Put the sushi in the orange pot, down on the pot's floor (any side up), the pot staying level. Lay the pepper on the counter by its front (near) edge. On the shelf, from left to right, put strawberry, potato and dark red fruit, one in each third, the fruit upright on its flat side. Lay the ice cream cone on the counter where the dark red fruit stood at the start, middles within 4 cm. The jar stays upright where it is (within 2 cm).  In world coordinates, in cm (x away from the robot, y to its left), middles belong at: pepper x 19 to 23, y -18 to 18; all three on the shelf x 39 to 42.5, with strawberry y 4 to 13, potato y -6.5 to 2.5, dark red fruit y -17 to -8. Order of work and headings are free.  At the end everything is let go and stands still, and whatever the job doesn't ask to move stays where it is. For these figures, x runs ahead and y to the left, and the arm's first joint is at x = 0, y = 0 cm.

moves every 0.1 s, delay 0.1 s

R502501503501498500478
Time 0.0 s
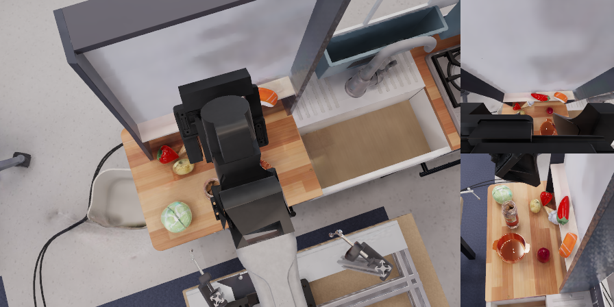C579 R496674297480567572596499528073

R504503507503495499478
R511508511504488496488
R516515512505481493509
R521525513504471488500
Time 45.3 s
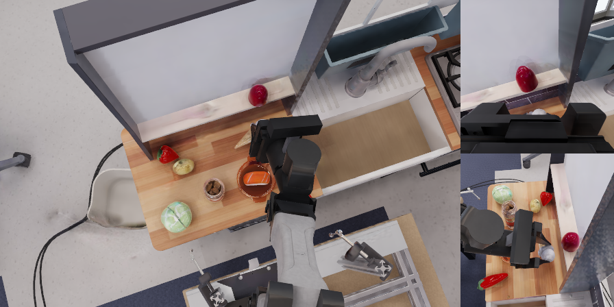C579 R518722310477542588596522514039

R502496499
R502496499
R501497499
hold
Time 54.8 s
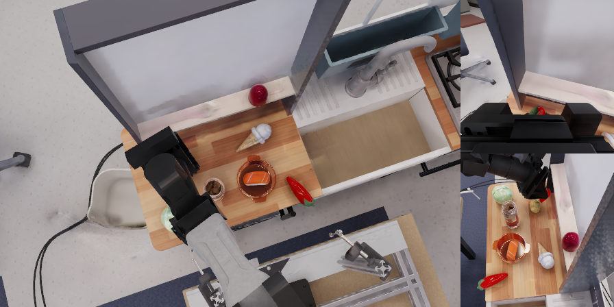C579 R470723296465557574586489549034

R554478465493500503490
R525474486494498503490
R496466506496496504490
R474469519496495503490
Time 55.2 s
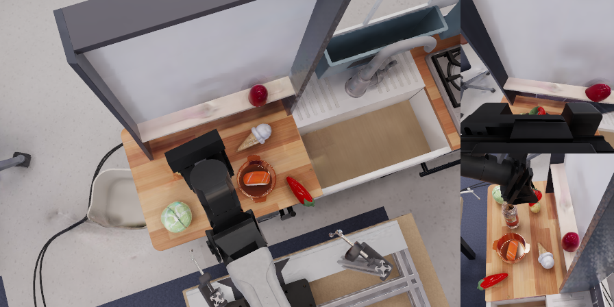C579 R485708294466552578590495543034

R467471524498496504490
R472485515497497503490
R480496507495499502490
R490501503496500501490
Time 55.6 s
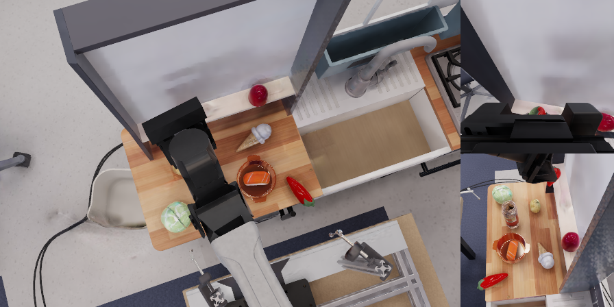C579 R476696303461549578589498546034

R494499504498500501490
R496500502
R497502501
R498503499
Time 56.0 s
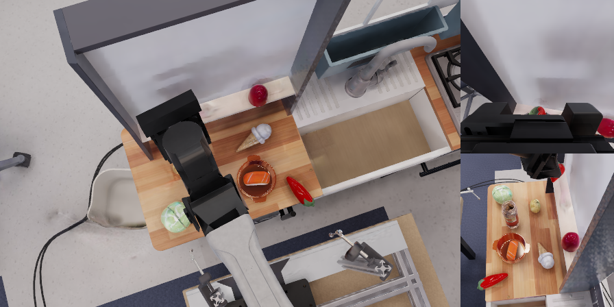C579 R474695304460549578589499546034

R498504499
R498503499
R498503499
R498503499
R499502498
R499502498
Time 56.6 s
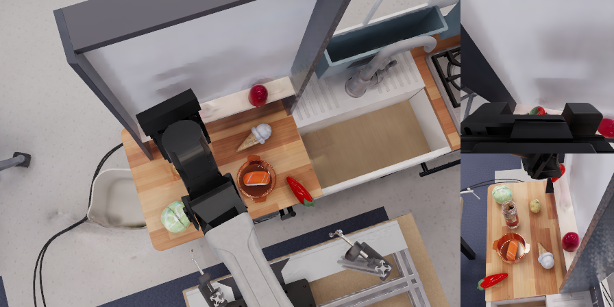C579 R474695305460550577589499546034

R499501498
hold
hold
hold
hold
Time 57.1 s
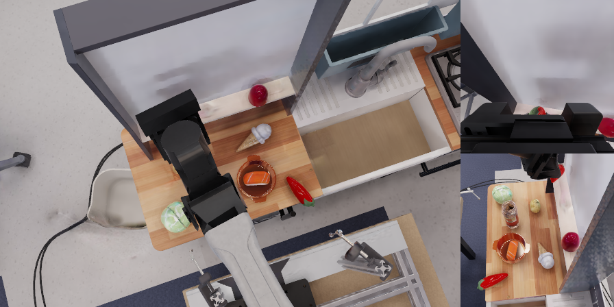C579 R473696304460550577589500546034

hold
R497504503501500501490
R494509506503500502490
R494515508503500502490
R495521508
R498520505500500500490
R500515504499500500490
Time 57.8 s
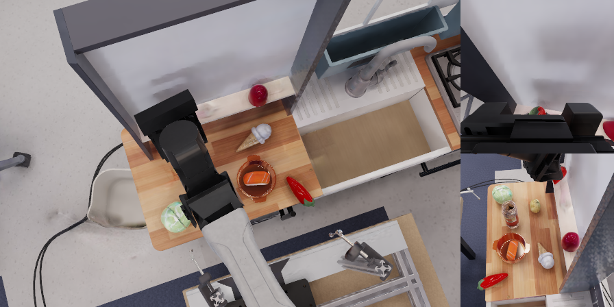C579 R472699305459549577588500547034

R500508503
R501504502
R501502502
R501503502
